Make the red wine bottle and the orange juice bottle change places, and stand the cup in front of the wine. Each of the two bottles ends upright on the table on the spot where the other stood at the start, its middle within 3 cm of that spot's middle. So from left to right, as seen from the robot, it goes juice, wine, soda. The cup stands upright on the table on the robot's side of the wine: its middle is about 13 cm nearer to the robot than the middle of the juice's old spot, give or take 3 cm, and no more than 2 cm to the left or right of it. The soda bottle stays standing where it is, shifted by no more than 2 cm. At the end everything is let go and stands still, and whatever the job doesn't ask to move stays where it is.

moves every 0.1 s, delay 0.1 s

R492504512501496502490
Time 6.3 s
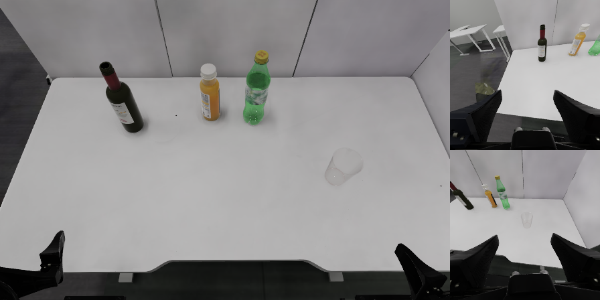C561 R576610268484546587599507514097 L418612275481556581598519510099

R485508525501491503490
R480510532502489504495
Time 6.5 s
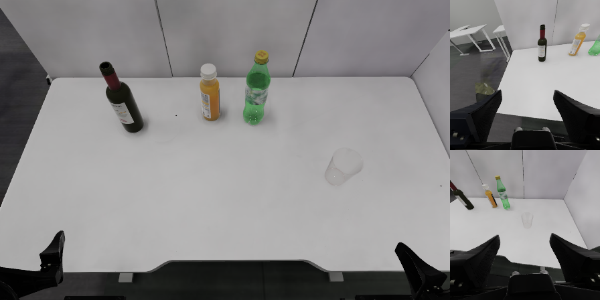C561 R575612271481546587598509517090 L418612275481556581598519510099

R477509536502489504500
R475509536503489504500
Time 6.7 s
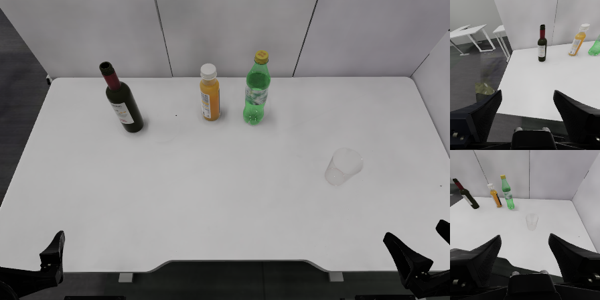C561 R571614276474545585597510524090 L418612275481556581598519510099

R473509537503489504500
R472509536504491503500
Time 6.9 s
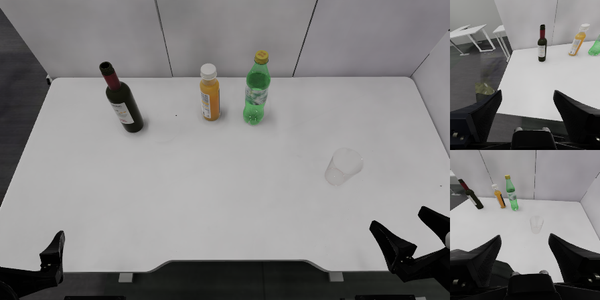C561 R567616282468544584595512530090 L418612275481556581598519510099

R472508536504493503500
R473507533504494502500
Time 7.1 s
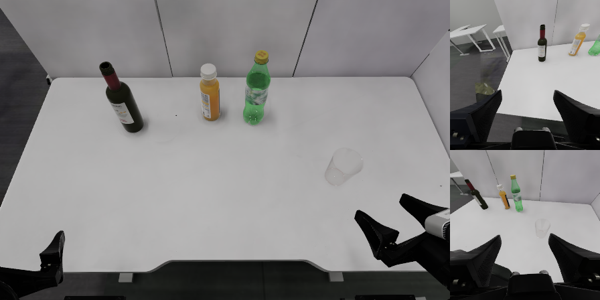C561 R562618289462542582592513536090 L418612275481556581598519510099

R473507533504496502500 L502503512501501499500
R472508534504497502500 L504507525502501498500
